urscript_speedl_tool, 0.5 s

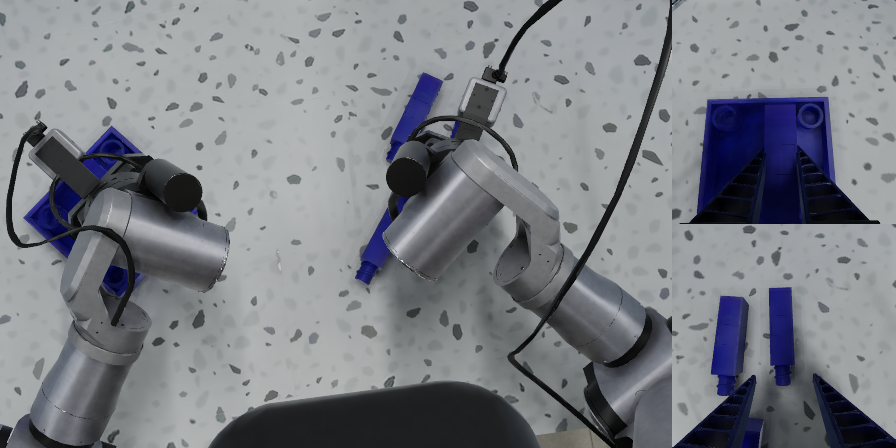R 154 943 247, 18 87 47, 94 -1 -35, 58. L -282 935 206, -44 81 39, 66 0 75, 29. Camera 1012, 0 99 17, 100 0 0

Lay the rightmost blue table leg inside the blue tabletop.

speedl(in_tool([0.002, 0.001, 0.041, 0.00, 0.00, 0.00]), a=5) # right
rq_move(112) # right
speedl(in_tool([-0.025, 0.004, 0.036, 0.00, 0.00, 0.00]), a=5) # left
rq_move(217) # left
